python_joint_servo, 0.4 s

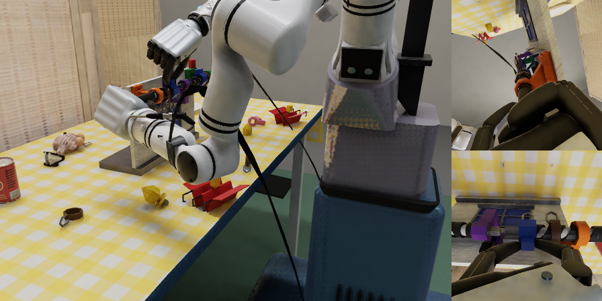R joints 112 -76 -29 -78 -83 49 6, 432 76 213, 28 -3 -96, -1 100 -4, 15, tips -7 80 131, -5 121 138, -14 89 85, -32 88 81, -51 93 79. L joints -27 -94 -10 -58 -83 -75 118, 427 201 195, 8 -100 -2, 95 7 30, 22, tips 13 73 133, 16 119 139, 20 86 84, 37 87 77, 55 94 72. Camera -49 878 391, 36 -86 -35, -92 -39 0
right.servo_j([1.963, -1.321, -0.502, -1.365, -1.444, 0.861, 0.108])
right.gripper.move(0.015)
right.move_thumb(-0.007, 0.080, 0.131)
right.move_index(-0.005, 0.121, 0.138)
right.move_middle(-0.014, 0.089, 0.085)
right.move_ring(-0.032, 0.088, 0.081)
right.move_little(-0.051, 0.093, 0.079)
left.servo_j([-0.464, -1.634, -0.179, -1.019, -1.452, -1.303, 2.052])
left.gripper.move(0.022)
left.move_thumb(0.013, 0.073, 0.133)
left.move_index(0.016, 0.119, 0.139)
left.move_middle(0.020, 0.086, 0.084)
left.move_ring(0.037, 0.087, 0.077)
left.move_little(0.055, 0.094, 0.072)

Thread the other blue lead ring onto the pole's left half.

right.servo_j([1.983, -1.359, -0.468, -1.338, -1.416, 0.861, 0.105])
right.gripper.move(0.000)
right.move_thumb(-0.007, 0.080, 0.132)
right.move_index(-0.005, 0.120, 0.138)
left.servo_j([-0.477, -1.647, -0.168, -1.028, -1.428, -1.313, 2.054])
left.gripper.move(0.000)
left.move_little(0.056, 0.094, 0.073)
